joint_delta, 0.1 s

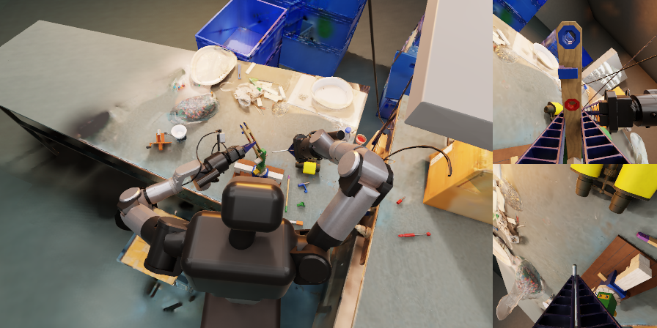R joints 37 -160 -21 -102 164 15 -47, 502 -186 176, 47 29 -83, -81 -21 -54, 5. L joints -38 54 -43 -117 -5 14 -25, 481 -11 245, 69 -73 -1, -44 -43 79, 20. Camera -172 -22 1221, 49 3 -87, 8 -100 1

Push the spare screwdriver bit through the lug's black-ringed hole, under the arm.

R543533439518459492360495 L500500500500500500500480
